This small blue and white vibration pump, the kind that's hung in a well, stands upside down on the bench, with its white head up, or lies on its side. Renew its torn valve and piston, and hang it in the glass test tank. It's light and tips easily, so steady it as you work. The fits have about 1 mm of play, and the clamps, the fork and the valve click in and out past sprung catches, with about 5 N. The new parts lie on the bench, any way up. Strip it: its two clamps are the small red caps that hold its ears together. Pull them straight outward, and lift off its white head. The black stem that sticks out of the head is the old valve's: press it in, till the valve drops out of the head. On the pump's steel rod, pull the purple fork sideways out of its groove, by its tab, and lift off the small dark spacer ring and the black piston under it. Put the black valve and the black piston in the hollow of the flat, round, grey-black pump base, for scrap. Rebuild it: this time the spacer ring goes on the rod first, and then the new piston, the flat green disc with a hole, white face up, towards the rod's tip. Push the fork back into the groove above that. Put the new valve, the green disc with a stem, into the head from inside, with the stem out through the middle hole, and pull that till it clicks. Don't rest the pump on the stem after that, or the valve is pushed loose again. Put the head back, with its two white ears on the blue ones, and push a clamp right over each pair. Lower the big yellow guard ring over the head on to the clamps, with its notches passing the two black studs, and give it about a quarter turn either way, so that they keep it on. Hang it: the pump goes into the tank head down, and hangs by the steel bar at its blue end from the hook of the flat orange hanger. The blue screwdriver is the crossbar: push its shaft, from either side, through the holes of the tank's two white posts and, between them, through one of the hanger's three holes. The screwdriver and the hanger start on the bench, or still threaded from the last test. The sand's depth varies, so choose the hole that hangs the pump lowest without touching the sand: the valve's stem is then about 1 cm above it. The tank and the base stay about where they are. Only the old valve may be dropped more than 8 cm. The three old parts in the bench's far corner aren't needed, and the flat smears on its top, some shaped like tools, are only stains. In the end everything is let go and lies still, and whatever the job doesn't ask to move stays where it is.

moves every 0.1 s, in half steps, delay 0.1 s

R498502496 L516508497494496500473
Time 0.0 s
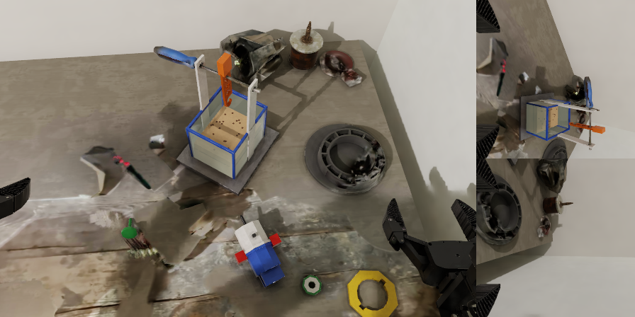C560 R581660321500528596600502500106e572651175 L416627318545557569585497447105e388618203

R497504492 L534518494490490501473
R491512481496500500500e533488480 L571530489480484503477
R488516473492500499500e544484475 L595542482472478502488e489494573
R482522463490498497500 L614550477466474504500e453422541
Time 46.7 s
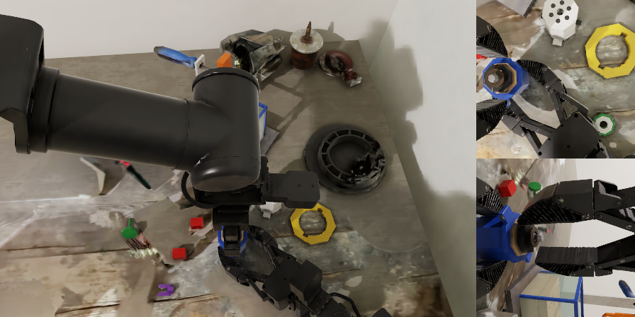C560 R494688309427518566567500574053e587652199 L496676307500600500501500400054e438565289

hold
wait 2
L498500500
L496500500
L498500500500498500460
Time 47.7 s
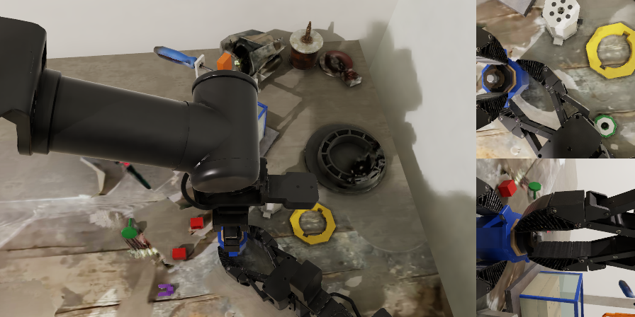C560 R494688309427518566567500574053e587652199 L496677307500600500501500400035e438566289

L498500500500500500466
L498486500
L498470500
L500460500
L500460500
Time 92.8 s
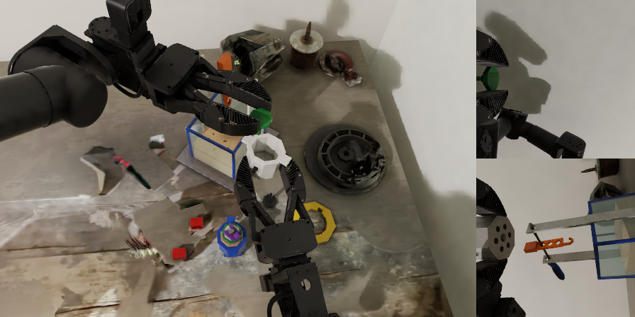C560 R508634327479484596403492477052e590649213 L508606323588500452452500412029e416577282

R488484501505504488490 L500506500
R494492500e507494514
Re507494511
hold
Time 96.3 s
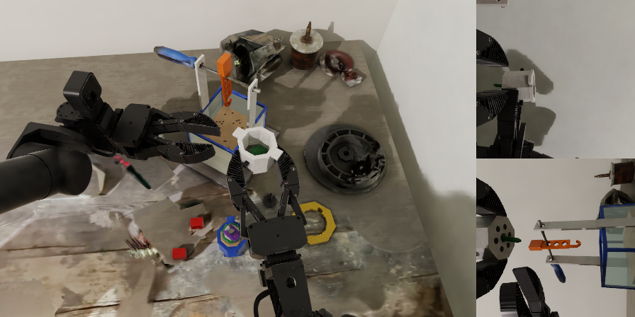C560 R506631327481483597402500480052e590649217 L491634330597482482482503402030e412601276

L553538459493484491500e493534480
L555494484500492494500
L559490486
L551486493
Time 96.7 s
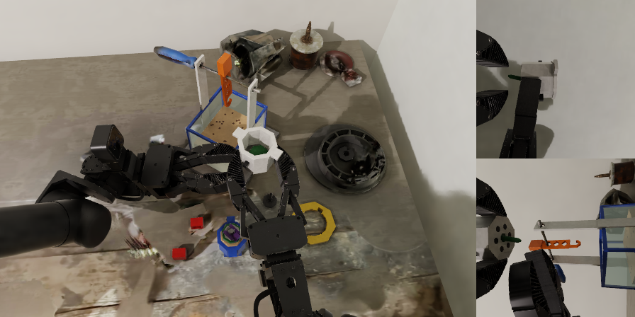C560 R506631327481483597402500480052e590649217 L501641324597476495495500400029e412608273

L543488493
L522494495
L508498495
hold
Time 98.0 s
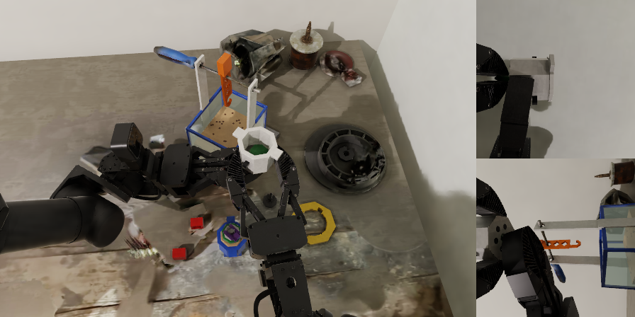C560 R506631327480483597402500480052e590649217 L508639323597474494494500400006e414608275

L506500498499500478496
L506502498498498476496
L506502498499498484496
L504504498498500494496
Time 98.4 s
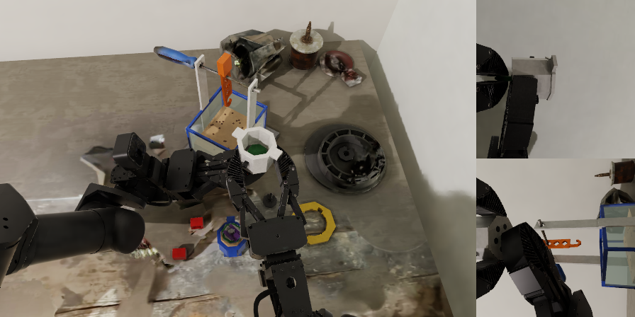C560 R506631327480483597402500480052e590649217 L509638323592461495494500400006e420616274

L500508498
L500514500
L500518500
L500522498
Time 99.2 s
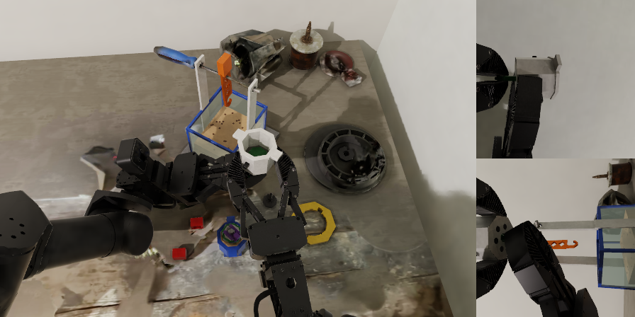C560 R506632327481484597402501480052e590649217 L509641323591458494494501400006e423619273

R498494498 L498496498500500502520
L498500500500500500520
L498502500500500500516
L500500502500500500506
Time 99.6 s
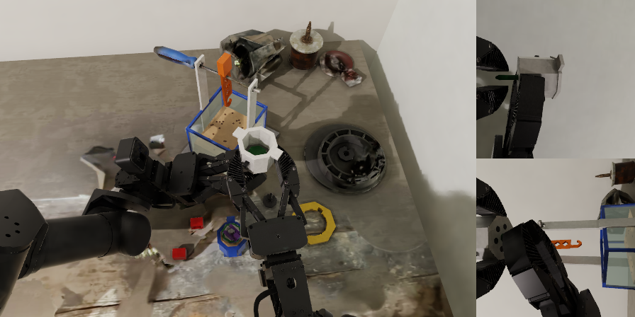C560 R506630327481482597402500480052e590649217 L509640323591459494494501400020e422619273

hold
hold
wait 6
L480510503
L460518503
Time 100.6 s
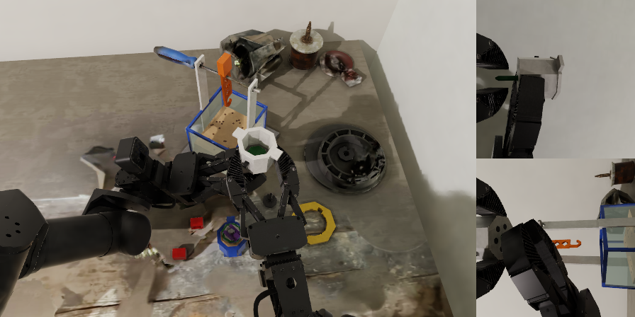C560 R506631327481483597402500480052e590649217 L509640323591459494493501400024e421618273

L436528500495494514517
L420532499494488528517
L421522487491484546512
L436508474488482557505
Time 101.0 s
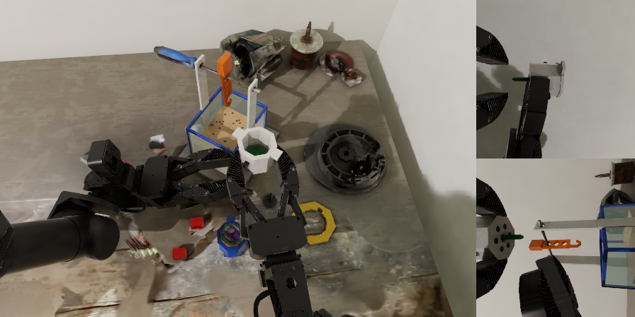C560 R506631327481483597402500480052e590649217 L496646323596473501500497400037e410612269

L424498465488482561500
L420494465488482559500
L422486469488482553500
L455480481496488532500
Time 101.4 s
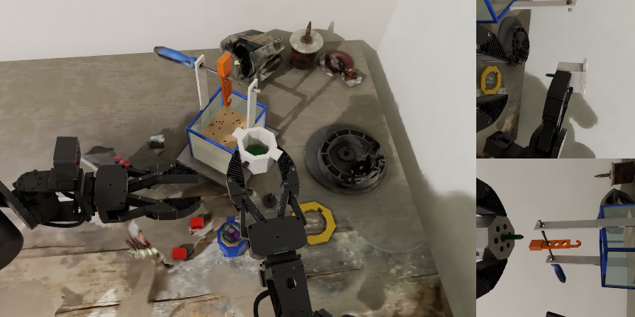C560 R506631327481483597402500480052e590649217 L480649316597519514516490402040e387588252

L461478483498488528500
L465492482496492526500
L459482487498488532500
L469492488498492528500
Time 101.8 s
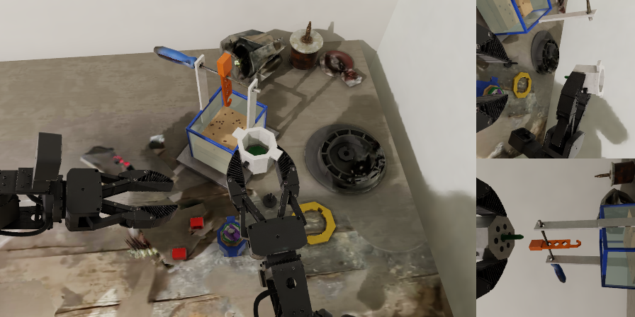C560 R506631327481483597402500480052e590649217 L471649312588543520526490404040e378587230

L455484483498488536500
L442496474490482553500
L443486478492480560500
L465486484495488544500
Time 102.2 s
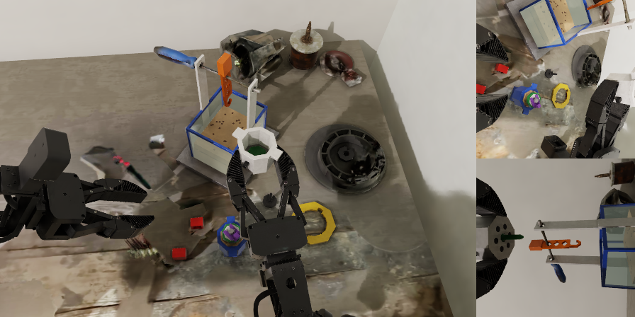C560 R506631327481483597402500480052e590649217 L459650308566571524540494409040e377590221

L483490491498496528500
L492496497499498514500
L500496500
hold
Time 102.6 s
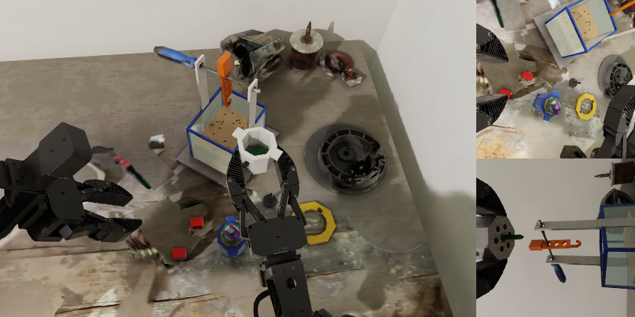C560 R506631327481483597402500480052e589649217 L456648306552582525544500410040e377586225

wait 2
R498508498499500510490
R496518494497500520490
R493530484493496540490
R490534475492492556490
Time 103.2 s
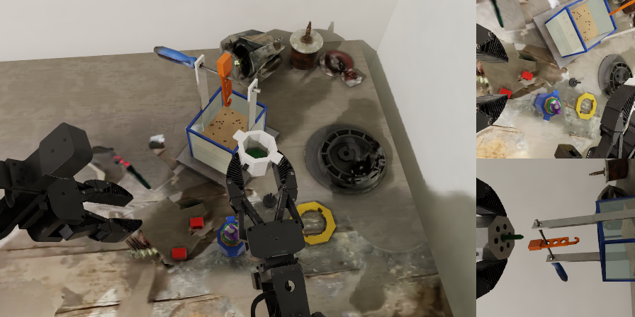C560 R505632326482482597403488480052e587650215 L456648306552582525544500410040e377586225

R492536475488488559490e476512470
R493528478486484559490e485508477
R491518479484482555490
R491520481482480555490
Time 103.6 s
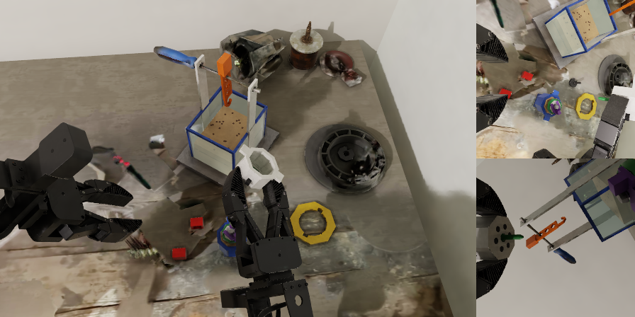C560 R503638321480483596420446474052e583652209 L456648306552582525544500410040e377586225

R493512484482478557490
R495512486478480555490
R497508486476480553490
R497506486476480553490
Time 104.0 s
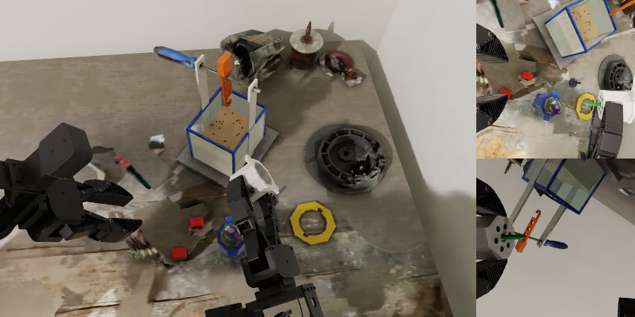C560 R501643318471489595454415476052e583653204 L456648306552582525544500410040e377586225

R499502488476480553490
R499502488474480552490
R499502490472482552490
R499502490473484550490
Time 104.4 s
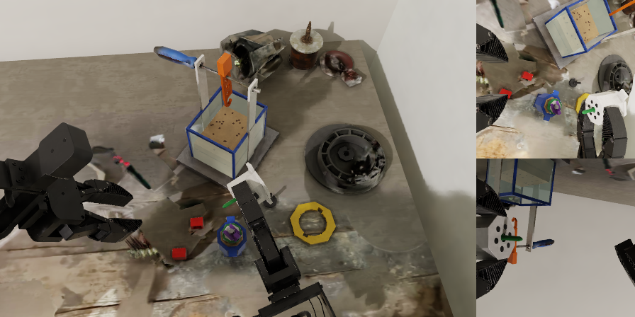C560 R499645316460495591495400492052e587652200 L456648306552582525544500410040e377586225

R501500492471484550490
R501500492469484550490
R502498494469486548490
R502502494467486546490
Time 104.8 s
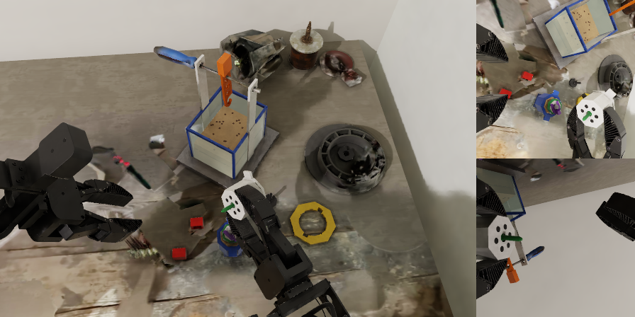C560 R497647313449500586532407518052e590651197 L456648306552582525544500410040e377586225

R502502496465488546490
R502504496461490546490
R500504496459490543490
R500502496459490541490
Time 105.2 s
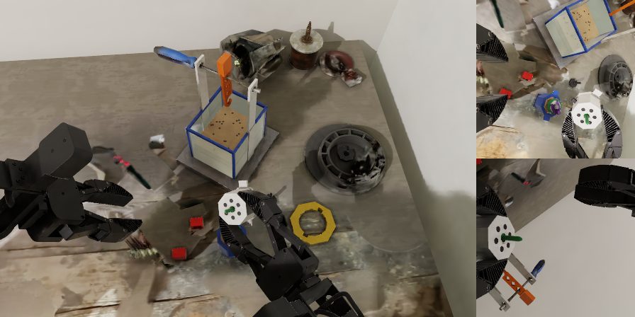C560 R496650311440505580557433548052e590651194 L456648306552582525544500410040e377586225

R500504496457492541490
R498506498455492539490
R496506498451492537490e480506501
R496504496452494535490e482506507
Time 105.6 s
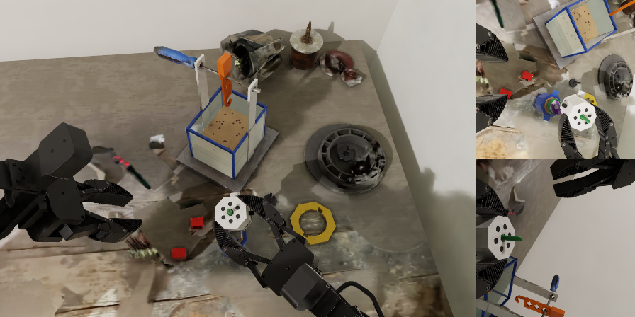C560 R494652309431513571567474569052e585652192 L456648306552582525544500410040e377586225

R498514498468496522490
R502530502481498513490
R504546500490498505490
R504544502
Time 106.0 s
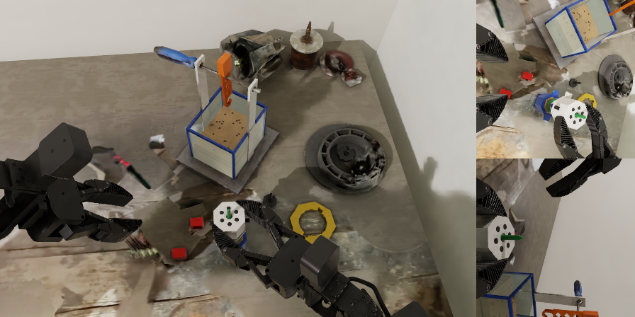C560 R493657309426516565566500575052e582653192 L456648306552582525544500410040e377586225

R504526502e514496503
R502512498e514496505
hold
hold
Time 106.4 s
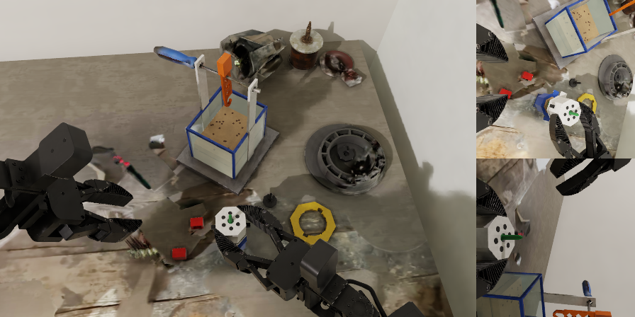C560 R493661309426517565566500575052e583652192 L456648306552582525544500410040e377586225

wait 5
R500506502
R500514502
R500522500
R498526500
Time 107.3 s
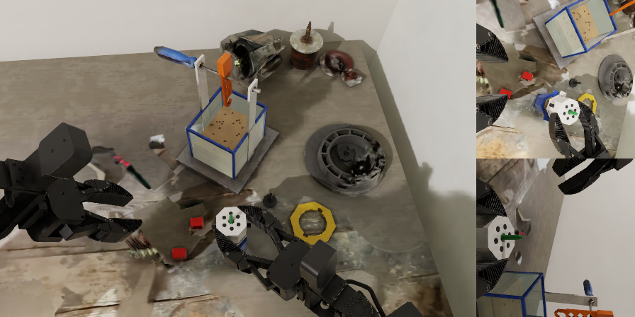C560 R494663309426517565566500575052e584652192 L456648306552582525544500410040e377586225

R498526498e510498507
R498524498e512498507
R500514500
R498506500
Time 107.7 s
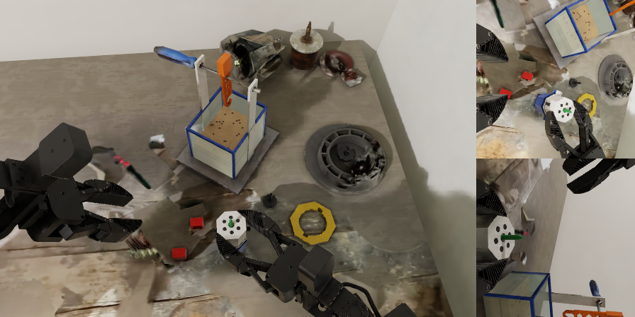C560 R494667309426517565566500575052e585652193 L456648306552582525544500410040e377586225

hold
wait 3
R500504500
R500508500
R500512500
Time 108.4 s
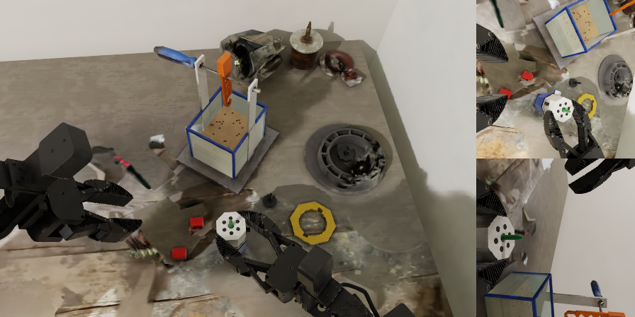C560 R494668309426517565566500575052e585652193 L456648306552582525544500410040e377586225

R500512500
R498508498
R498504498
R498504498
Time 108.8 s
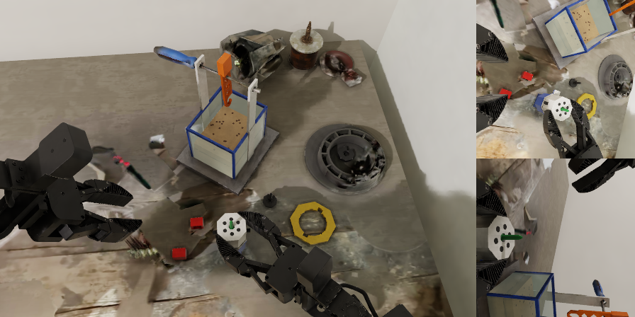C560 R494670309426516565566500575052e585652193 L456648306552582525544500410040e377586225

hold
R500504498
R500504498
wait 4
R500502498500500498529
R500502498500500498529
R498500500500500500526
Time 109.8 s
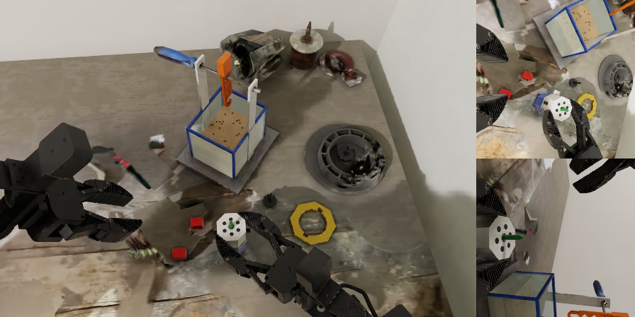C560 R494670309426517565566500575061e585652193 L456648306552582525544500410040e377586225

R500498500500500500511
hold
hold
R500496500
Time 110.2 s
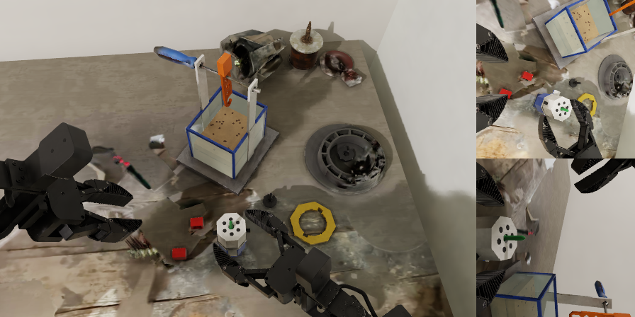C560 R494671309426517565566500575080e585652193 L456648306552582525544500410040e377586225

R500496500
R515494487
R530492474
R570500467494496502460
R603504465488492503460
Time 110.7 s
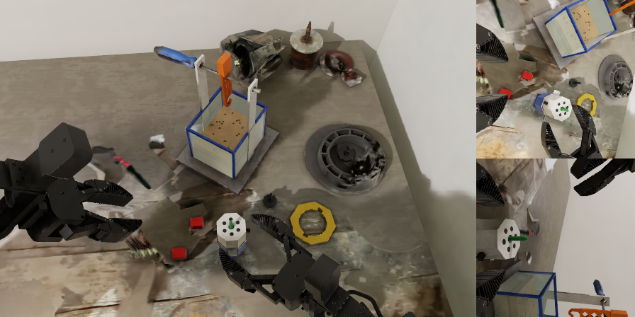C560 R498670305425518564565501576076e589650190 L456648306552582525544500410040e377586225

R620516508478502495469
R613520546471508490487
R576516587473512482500
R548522617476516470500
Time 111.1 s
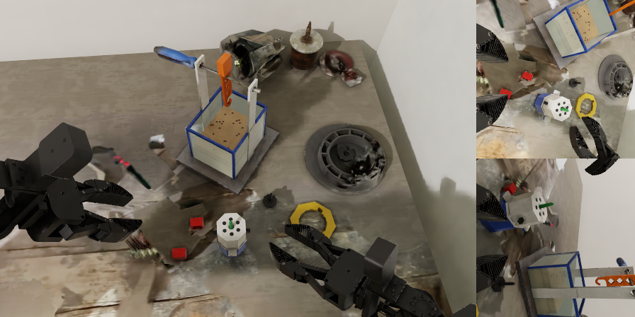C560 R519675307427533560567513573042e598646192 L456648306552582525544500410040e377586225

R496516616484512463500
R461516608493508455500
R449526571498502474500
R459536543501498492500
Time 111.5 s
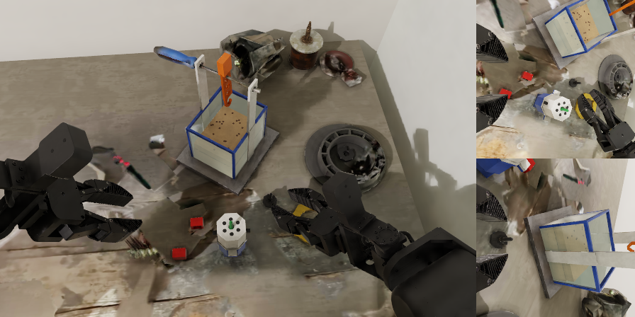C560 R519682328445557561575502566041e592648216 L456648306552582525544500410040e377586225

R482552523
R485540517
R491522509
R496508504
